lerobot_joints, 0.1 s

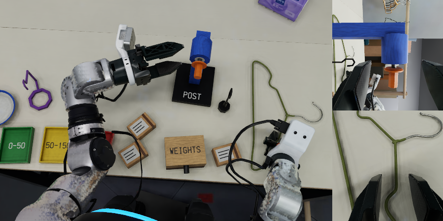R joints -15 -7 -17 -23 10 73 -4, 340 -220 29, 76 -11 -64, -18 -98 -4, 31. L joints -51 7 45 32 -110 80 47, 383 54 200, 55 -84 -1, 1 0 100, 59. Camera 82 -9 712, 34 10 -94, 27 -96 0
{"right_j1.pos": -15.1, "right_j2.pos": -6.8, "right_j3.pos": -16.9, "right_j4.pos": -22.7, "right_j5.pos": 9.9, "right_j6.pos": 73.3, "right_j7.pos": -3.7, "right_grip.pos": 37, "left_j1.pos": -51.1, "left_j2.pos": 6.9, "left_j3.pos": 45.4, "left_j4.pos": 32.3, "left_j5.pos": -109.6, "left_j6.pos": 80.5, "left_j7.pos": 47.0, "left_grip.pos": 71}

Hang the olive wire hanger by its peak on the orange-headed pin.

{"right_j1.pos": -16.4, "right_j2.pos": -7.0, "right_j3.pos": -16.5, "right_j4.pos": -16.8, "right_j5.pos": 9.0, "right_j6.pos": 68.7, "right_j7.pos": -3.9, "right_grip.pos": 38, "left_j1.pos": -51.1, "left_j2.pos": 6.9, "left_j3.pos": 45.4, "left_j4.pos": 32.3, "left_j5.pos": -109.6, "left_j6.pos": 80.5, "left_j7.pos": 47.0, "left_grip.pos": 72}
